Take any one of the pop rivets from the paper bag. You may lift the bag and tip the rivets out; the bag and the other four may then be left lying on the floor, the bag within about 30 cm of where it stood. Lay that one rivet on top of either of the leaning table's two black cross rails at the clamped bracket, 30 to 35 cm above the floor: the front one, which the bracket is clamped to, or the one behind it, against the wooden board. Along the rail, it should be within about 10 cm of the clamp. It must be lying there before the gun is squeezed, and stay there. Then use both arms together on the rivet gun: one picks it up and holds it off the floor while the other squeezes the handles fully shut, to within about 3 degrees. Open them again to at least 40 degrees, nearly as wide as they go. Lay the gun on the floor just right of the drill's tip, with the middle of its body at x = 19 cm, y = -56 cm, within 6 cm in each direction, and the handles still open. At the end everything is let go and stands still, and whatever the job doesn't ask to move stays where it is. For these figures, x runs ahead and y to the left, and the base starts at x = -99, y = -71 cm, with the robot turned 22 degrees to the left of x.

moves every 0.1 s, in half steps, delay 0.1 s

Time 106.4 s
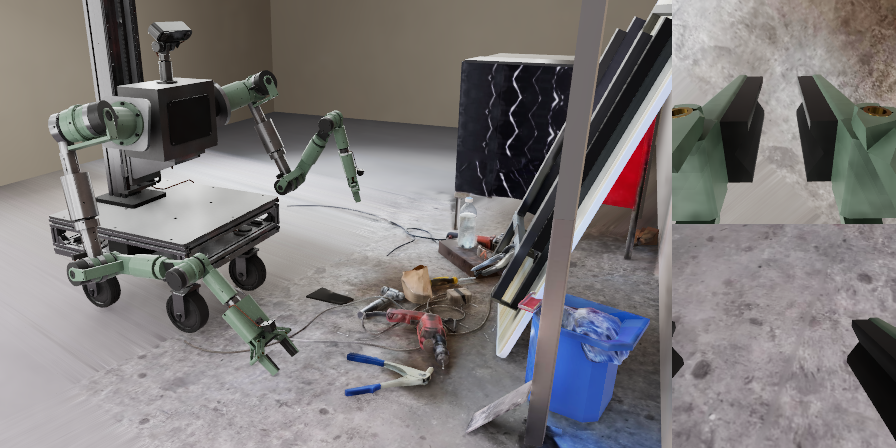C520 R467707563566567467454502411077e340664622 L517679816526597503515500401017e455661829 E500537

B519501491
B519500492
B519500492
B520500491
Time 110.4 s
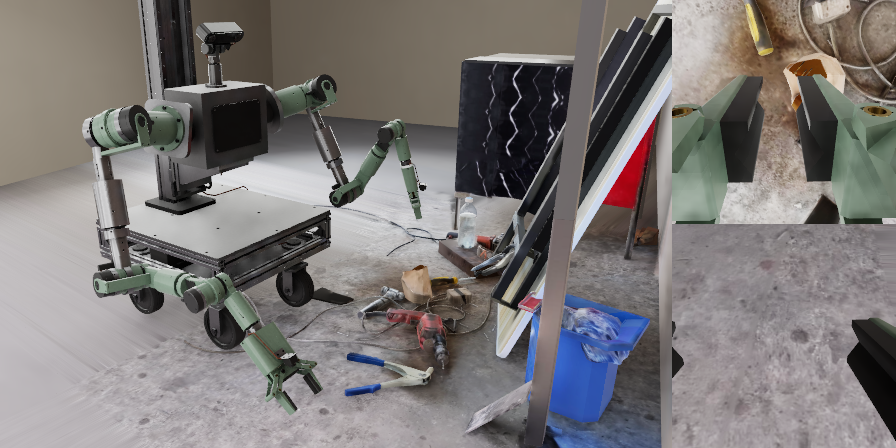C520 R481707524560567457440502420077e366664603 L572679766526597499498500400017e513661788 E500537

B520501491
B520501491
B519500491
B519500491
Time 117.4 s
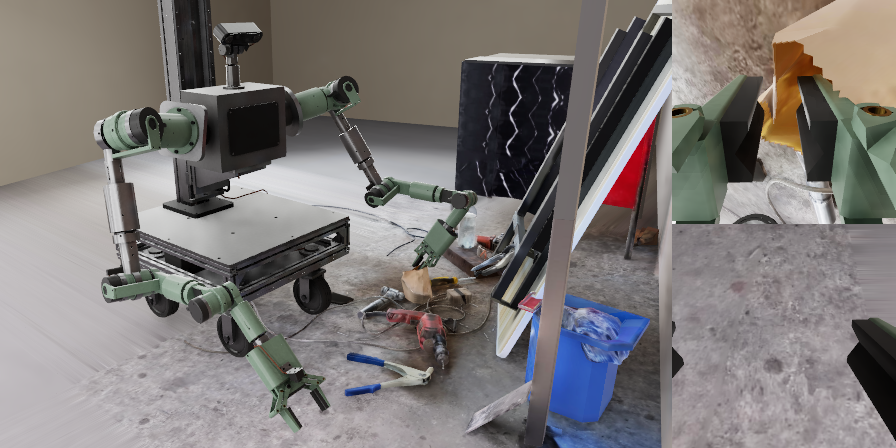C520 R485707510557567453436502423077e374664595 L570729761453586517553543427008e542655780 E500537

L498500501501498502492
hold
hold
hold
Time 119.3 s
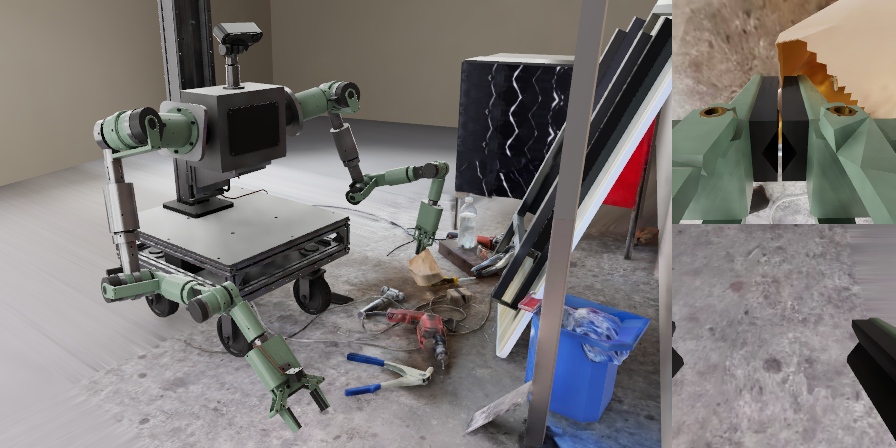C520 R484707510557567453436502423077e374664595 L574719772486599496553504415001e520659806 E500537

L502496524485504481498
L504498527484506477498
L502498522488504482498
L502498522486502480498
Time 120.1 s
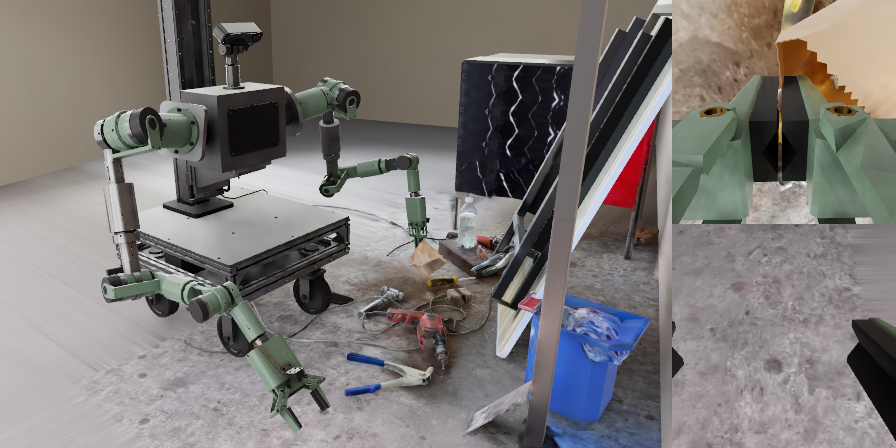C520 R485707510557567453436502423077e374664595 L577717780517595473541468415001e490655821 E500537

L504498527479504471498
L504498527480504472498
L505498525480504470498
L503498523480504470498
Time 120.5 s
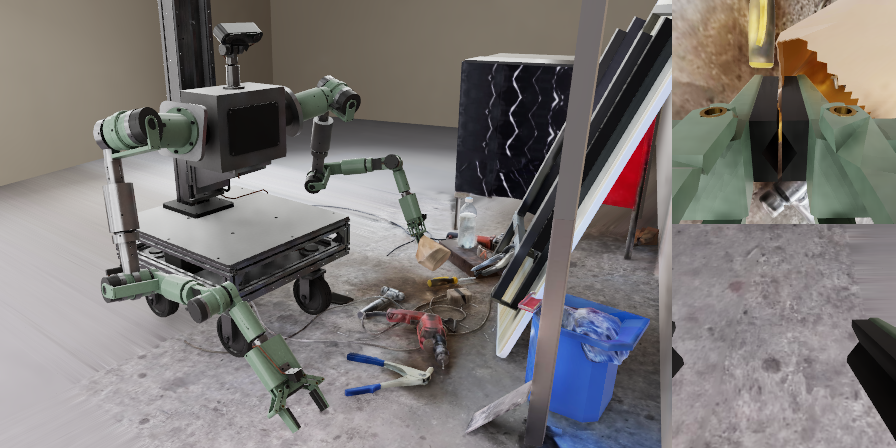C520 R484707510557567453436502424077e374664595 L579716785536583458526448419001e473651823 E500537

L502498522480502470499e434470510
L502496519480498470498e440472508
L498498517483498470498
L497500515485498469498
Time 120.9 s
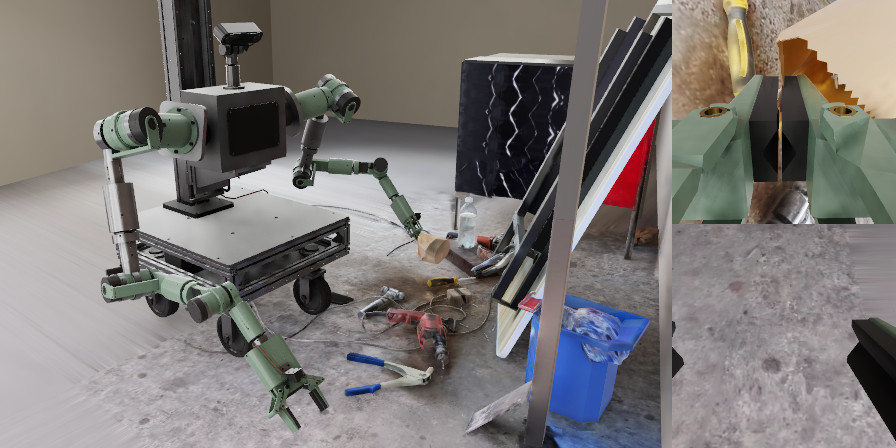C520 R484707510557567453436502424077e374664595 L580716789553566447509433426001e460647823 E500537

L499498511482496468498
L499498508482496468498
L501496507482494468498e493508482
L501494507479496468498e505510488
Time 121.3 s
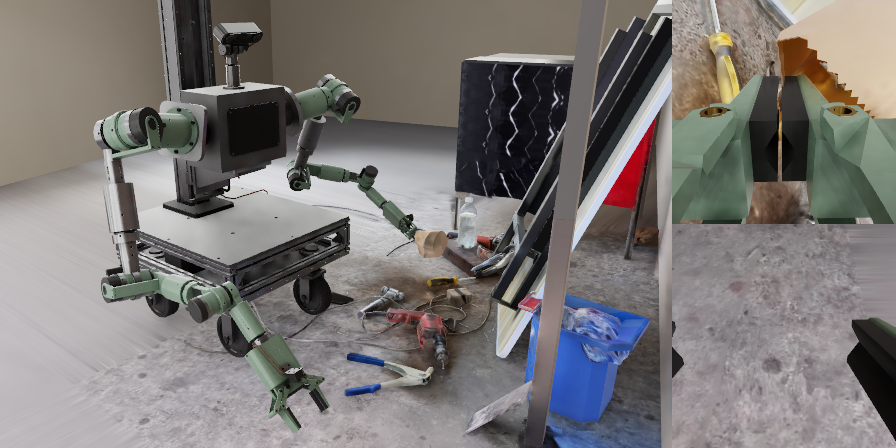C520 R484707510557567453436502424077e374664595 L579715792569543441492425435001e455649817 E500537

L498492510479496471498
L498486507479494471498
L499480498477494469498
L498474494476494471498e533516496
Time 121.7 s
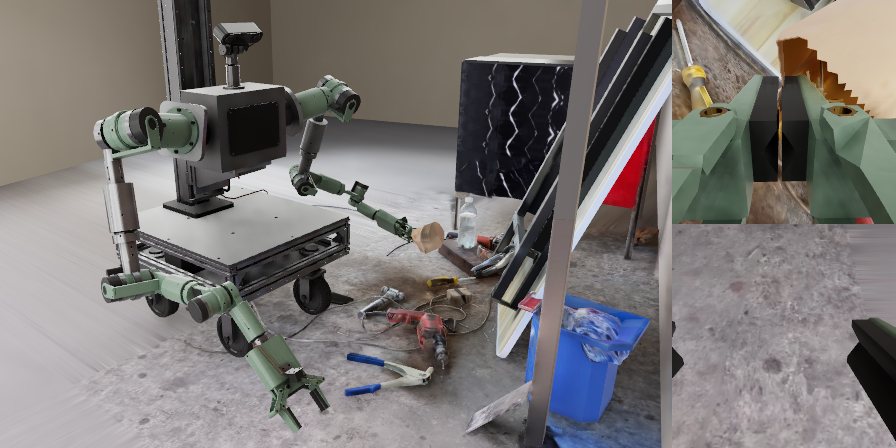C520 R484707510557567453436502423077e374664595 L577714794578518440476420445001e459653812 E500537

L496468495474494472498e536512506
L493468498474494472499
L495458494476496471498
L495446491474500472498
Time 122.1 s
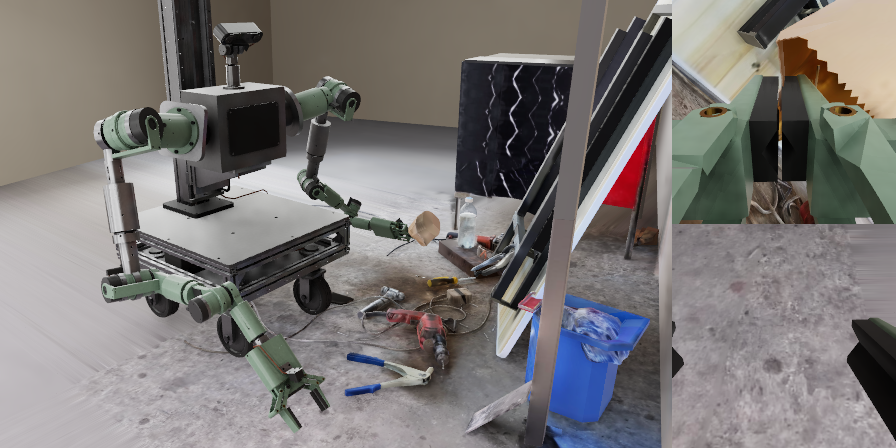C520 R485707510557567453436502423077e374664595 L575707793581489442460418459001e468657811 E500537

L495426494474504472498
L499406493476510473499
L496398493477512472499e530498517
L496398493477510472498e527498517
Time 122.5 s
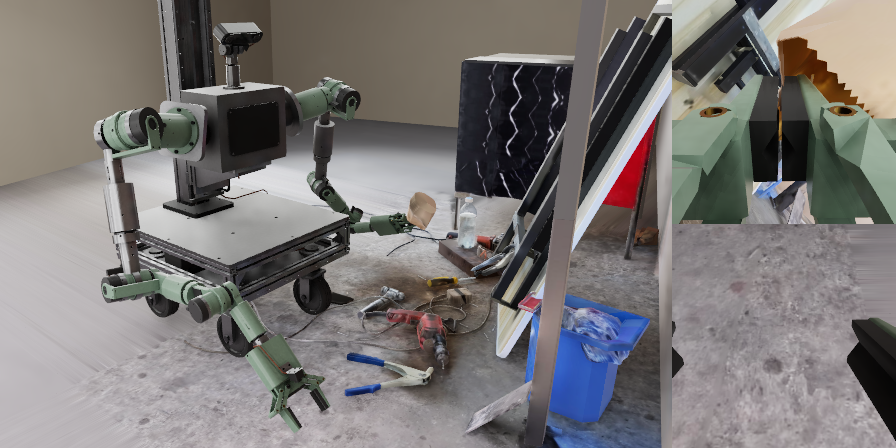C520 R485707510557567453436502423077e374664595 L575687791572461442440423477001e476658813 E500537

L497444497487506485498
L500488500
hold
hold
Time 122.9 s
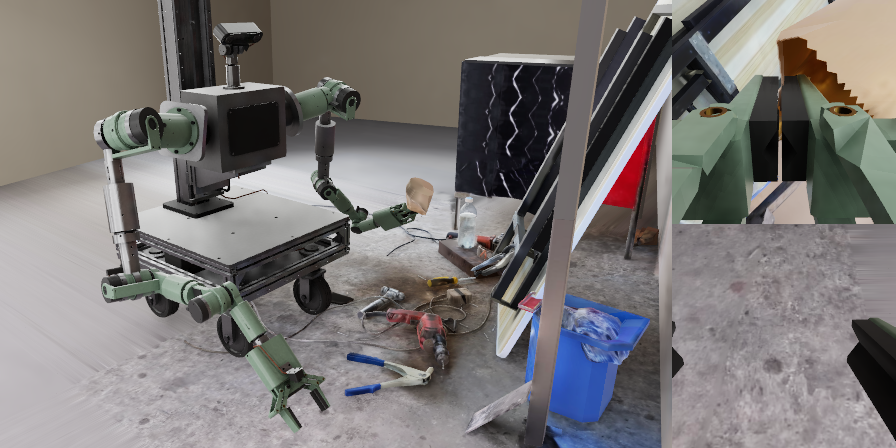C520 R485707510557567453436502423077e374664595 L574680791568454443435426483001e479658815 E500537

hold
L500502497501502502499e500498503
L504504489502510506498e502496509
L506506479505518509499e505494516
L508510468510524512498e510490525
L507518461514530517499e511484532
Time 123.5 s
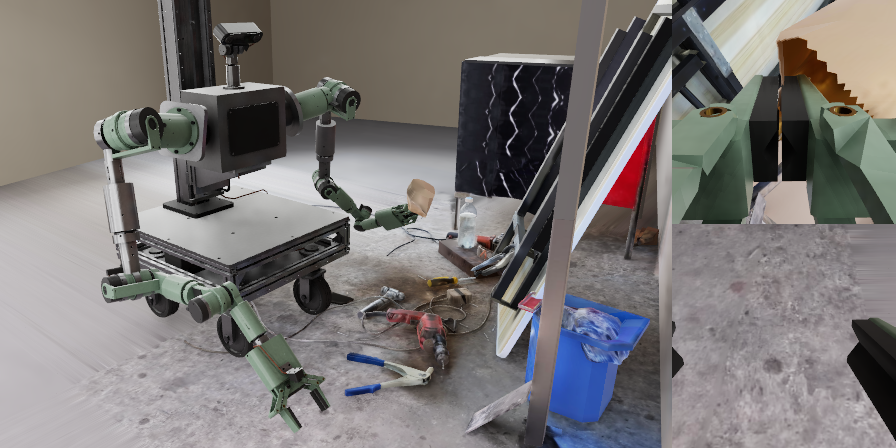C520 R485707510557567453436502423077e374664595 L576682785562460433438422489001e480656818 E500537

L501524458518536522498e516482539
L497532456521540526499e520478543
L494542458528540531498e522472549
L488550463534540532499e522468552
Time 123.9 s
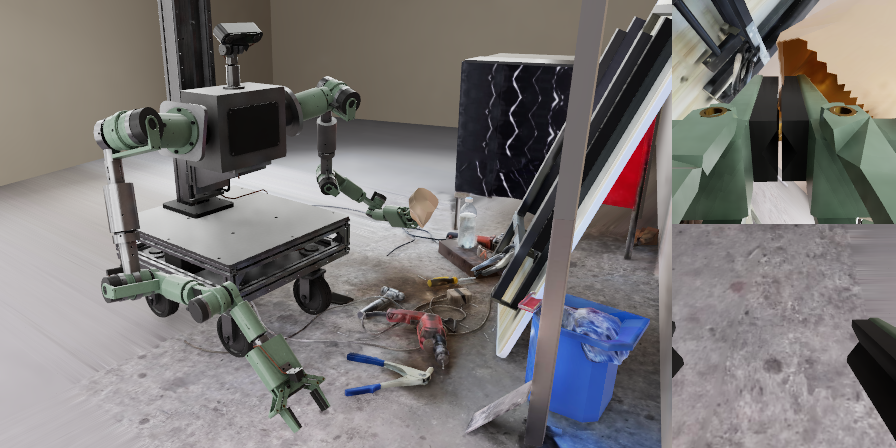C520 R485707510557567453436502423077e374664595 L575688776545483412453412492001e484652827 E500537

L480560472539538532498e525466552
L476566483543534534499e526460554
L475568497548530533499e527456555
L475568510551526531499e530454553
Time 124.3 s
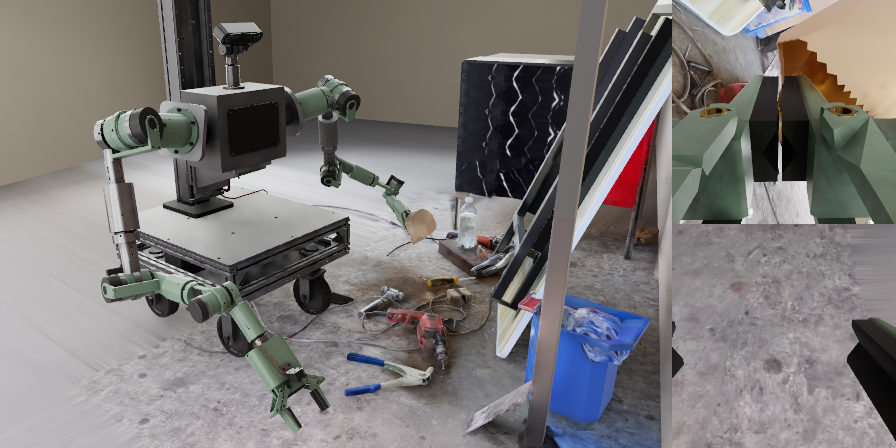C520 R485707510557567453436502423077e374664595 L571702771519522404474407473001e490643838 E500537

L476566522551522525499e530450550
L480562529553518521499e532448549
L482552535552514517499e529446546
L486542537549512509499e530446543
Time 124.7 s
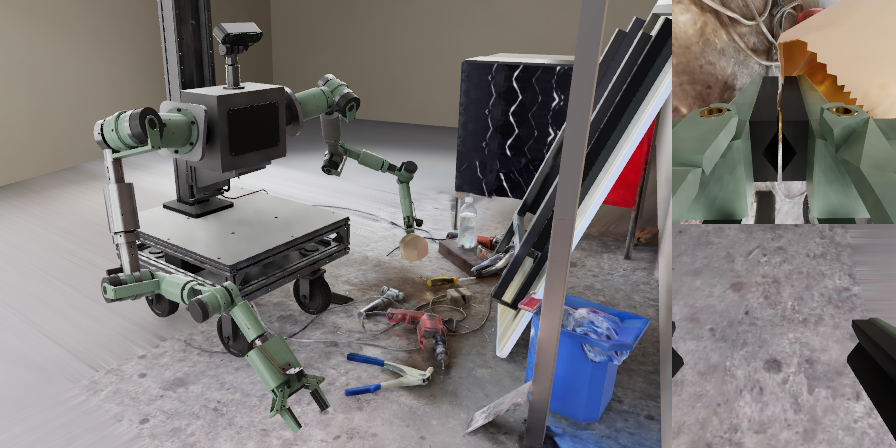C520 R485707510557567453436502423077e374664595 L566715777500559420485420441001e497633848 E500537

L489534534543510506499e530446537
L493524529539508504499e532448533
L495514522536506499499e530450530
L493508513529506494499e524452527
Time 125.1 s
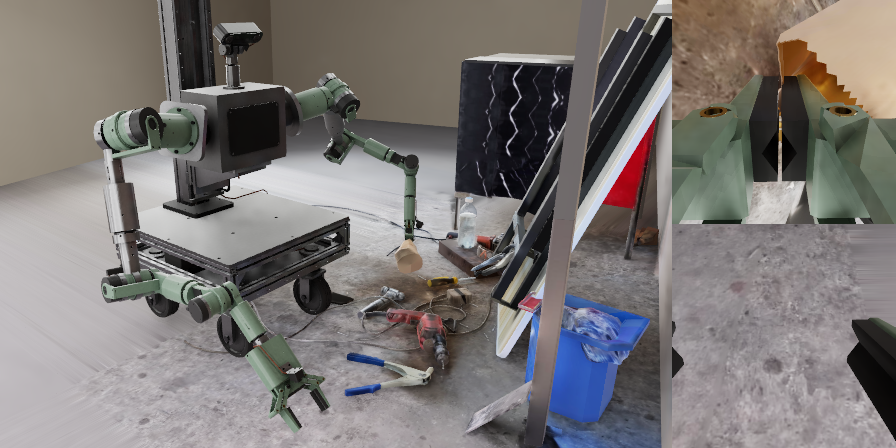C520 R485707510557567453436502423077e374664595 L565720782494581441484441421001e503622856 E500537

L491504508522504495499e523456522
L490498500517504496499e524460517
L489494496515504496499e521466514
L488494492509504495499e517470512
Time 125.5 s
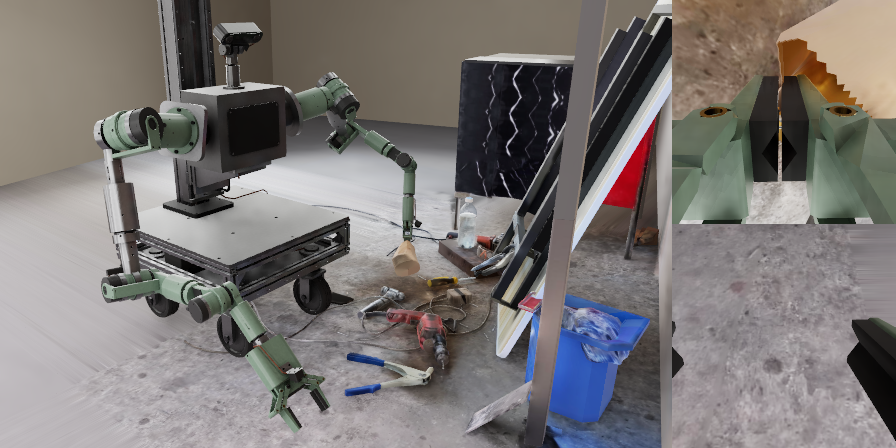C520 R485707510557567453436502423077e374664595 L563720782495588454481454413001e508613860 E500537

L489496493506504498499e515476509
L491496495504502499499e512484506
L496496495e505490503
L499500498e501496502
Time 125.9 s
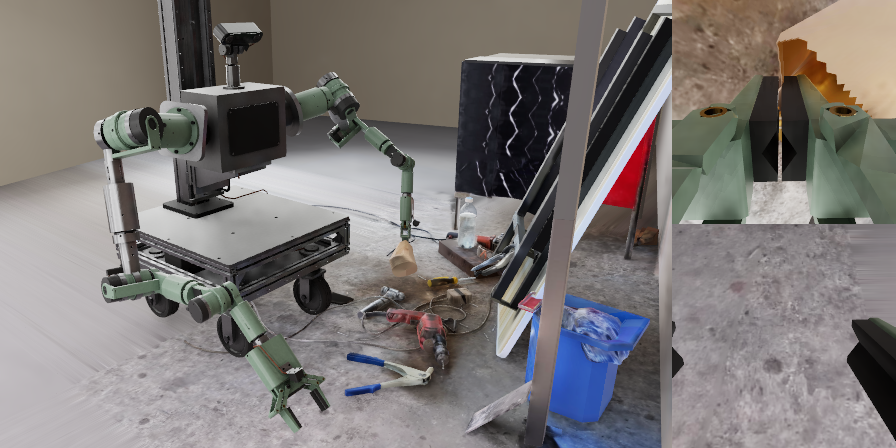C520 R485707510557567453436502423077e374664595 L561719781496590456479457412001e511610861 E500537

hold
hold
hold
hold
L505502493511490507499
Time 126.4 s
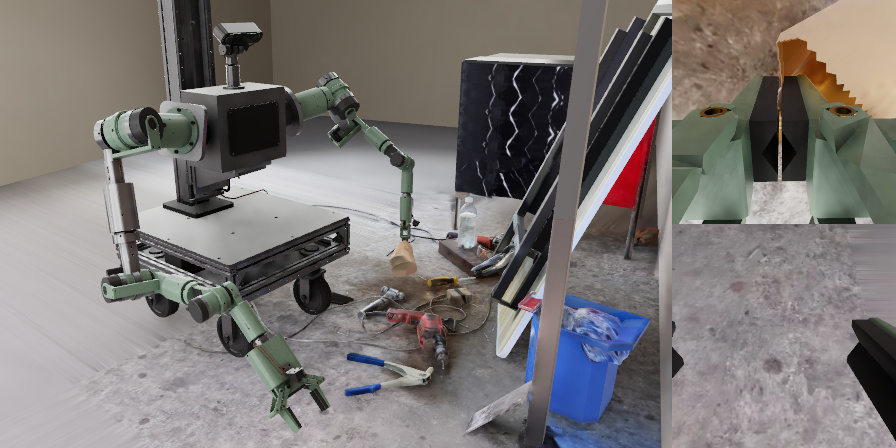C520 R485707510557567453436502423077e374664595 L561719781496590456479457412001e513610860 E500537

L509502485521480514499
L511502478523482512499
L514502479523482512499
L514502479523480515499
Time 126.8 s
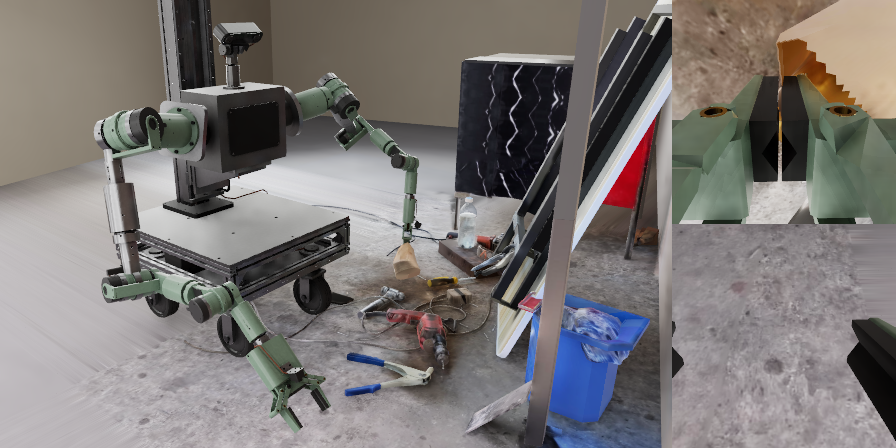C520 R485707510557567453436502423077e374664595 L562720778492595472499471404001e522614856 E500537

L515502477523480515499
L514502476523480512499
L515500475521480514499
L512502477523480515499
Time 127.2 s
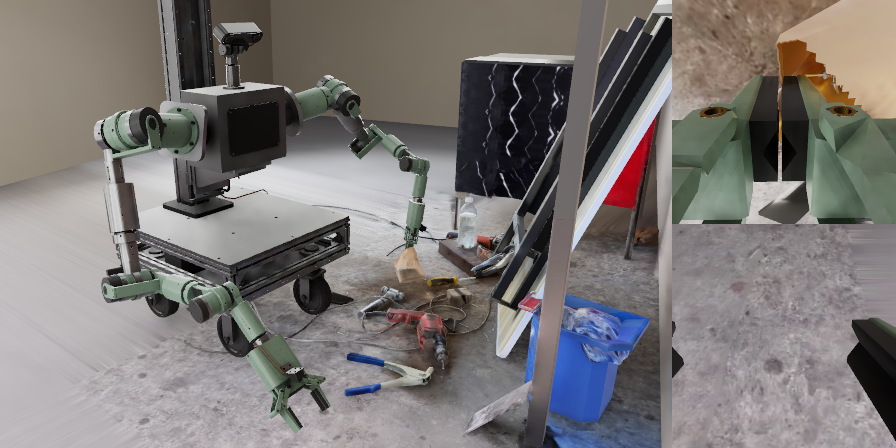C520 R485707510557567453436502423077e374664595 L564720773483598486518489402001e535621845 E500537

L514500476523480515499
L514500476523480515499
L514500476523478515499
L514500473521478514499
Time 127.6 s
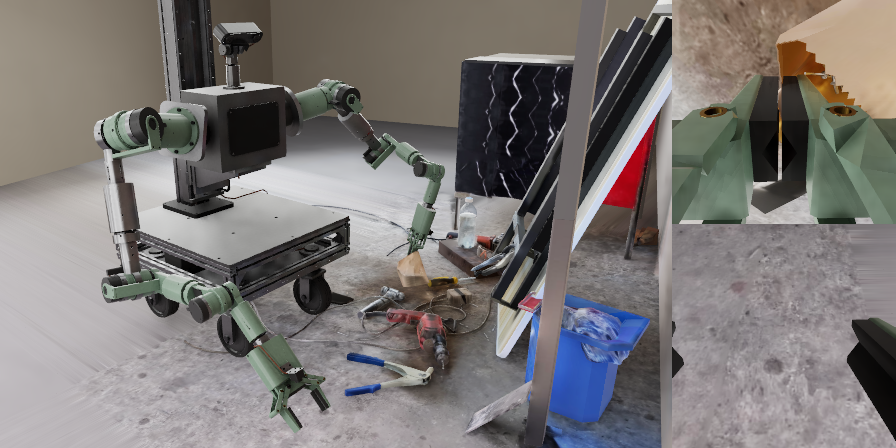C520 R485707510557567453436502423077e374664595 L567721769473596501534510407001e548627831 E500537

L513502474521480514499
L511500476523480515499
L510500474523478515499
L513508474520478515499
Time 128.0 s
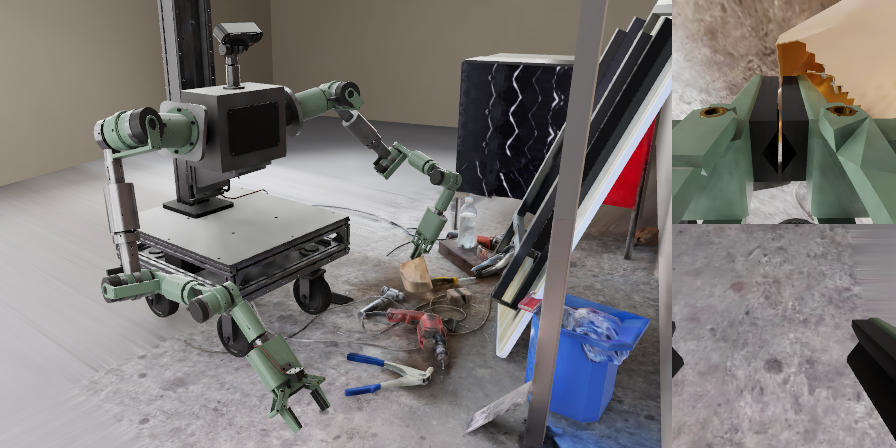C520 R485707510557567453436502423077e374664595 L569721765461591512547531418001e556632815 E500537

L512514477520480515499
L507506484512488508499
L502512490
L500524497501498502499
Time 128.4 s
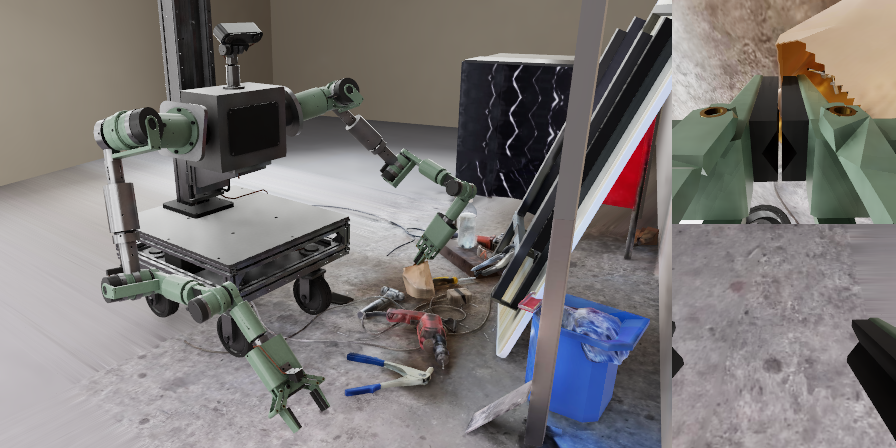C520 R484707510557567453436502424077e374664595 L571724760453587516552542425001e561635803 E500537

L499528498
L500526497
L502512499
hold
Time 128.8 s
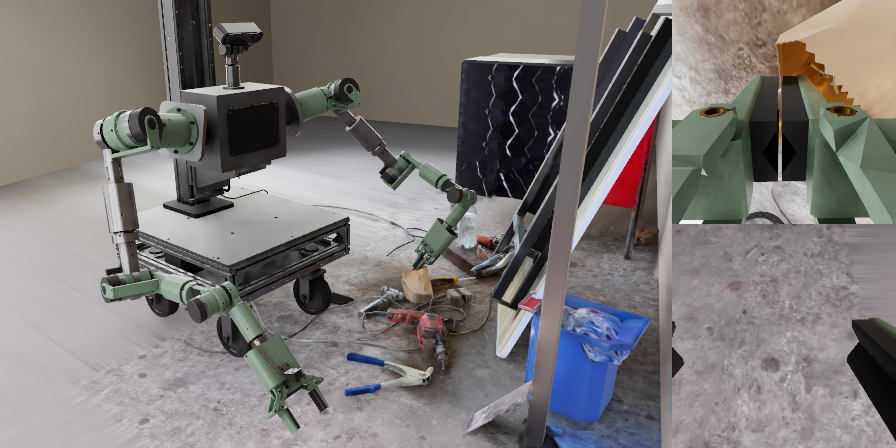C520 R484707510557567453435502424077e373664595 L570728761452586517552543426001e560636801 E500537

L499502498503500500515
L500502500503500500515
L502500499500500500513
hold
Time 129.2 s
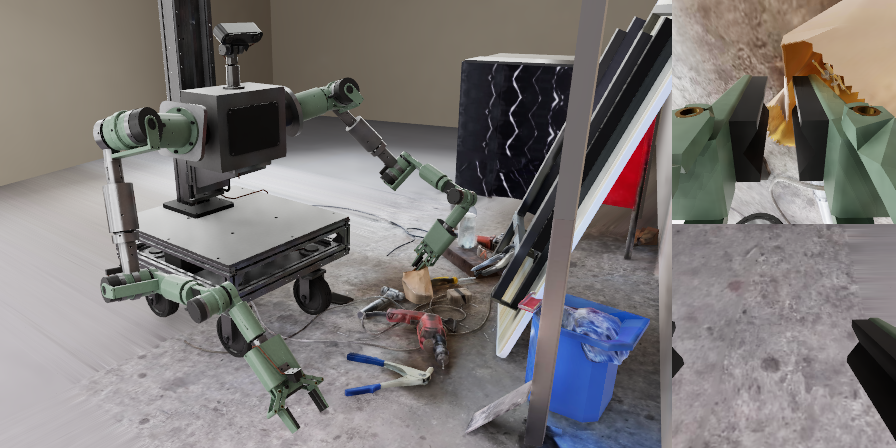C520 R484707510557567453435502424077e373664595 L570729761452586518552544427014e561636800 E500537

hold
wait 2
L520466496499502498500
L541430493499504498500
L533438515495516497500
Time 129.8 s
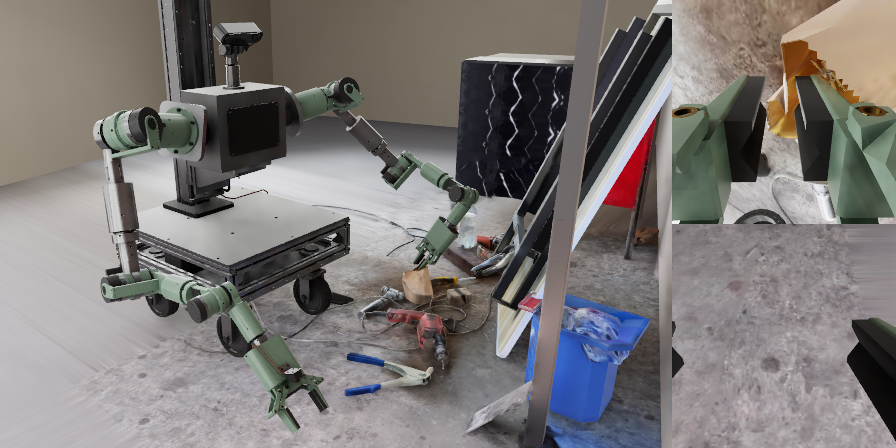C520 R484707510557567453435502424077e373664595 L574722760453586518551543426014e562634802 E500537

L516456536489528496500
L507466546491530495500
L505470547489530493500
L504470546489530493500
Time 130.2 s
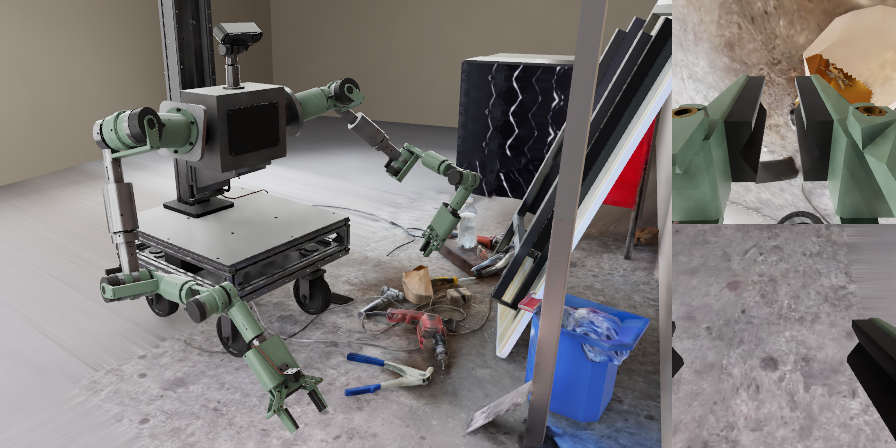C520 R483707510557567453435502424077e373664595 L577713767461590520534534412014e564627810 E500537

L505470547491528495500
L505470547491528495505
L505470547489530493505
L505470547489530493500
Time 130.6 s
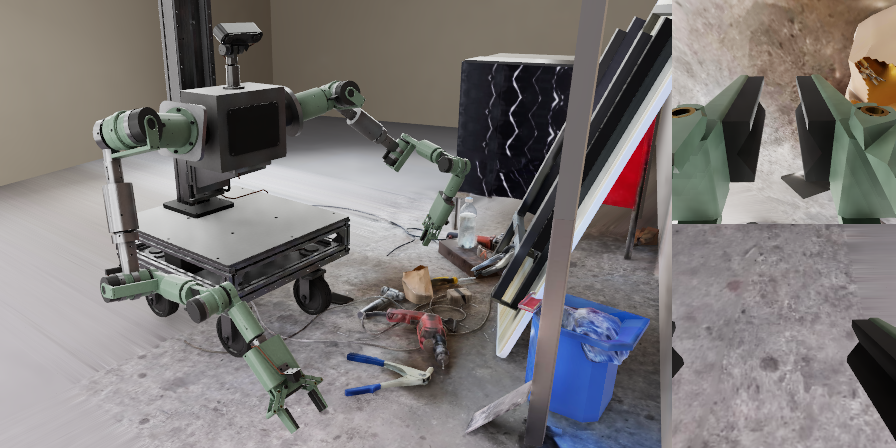C520 R483707510557567453435502424077e373664595 L578706777470593520514525404018e562620823 E500537

L504470549491528495500
L505470547491528495500
L505470547491530495500
L501484530496516495500
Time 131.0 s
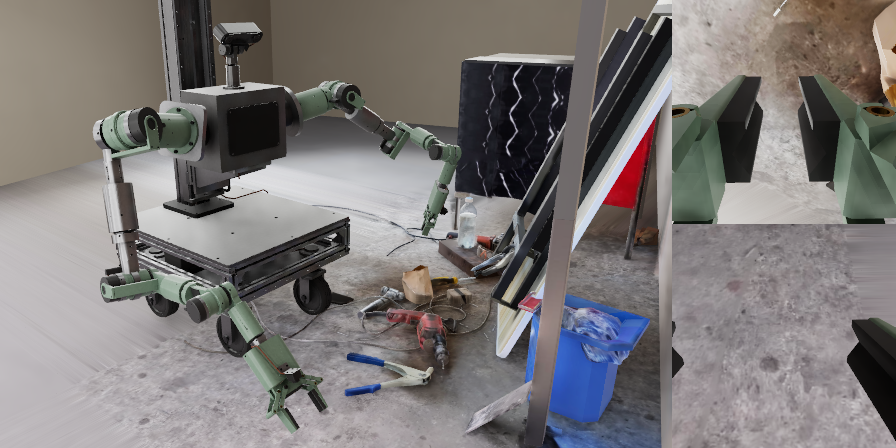C520 R483707510557567453435502424077e373664595 L580700787478596518492516402018e559611834 E500537

L500498510
L500500500
hold
hold
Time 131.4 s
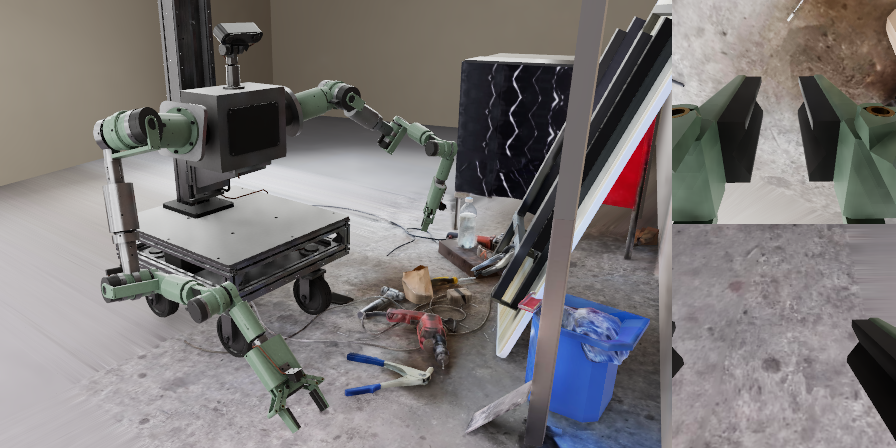C520 R484707510557567453436502424077e373664595 L580699789479596519492517402018e557609837 E500537

hold
L500508500498502501500e498502501
L503530497494508499500e494508502
L506554495489516499500e485514504
L507576496486524499500e478520508
L510592500485530494500e472524507
